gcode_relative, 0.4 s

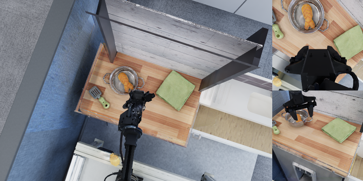R 285 56 99, 17 -1 -99, 64 -76 12, 43. Camera 224 48 898, 11 3 -99, 33 -94 0

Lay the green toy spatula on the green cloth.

G91 G1 X-32.2 Y88.4 Z-29.1 A0.3 B7.8 C14.1 S41.7
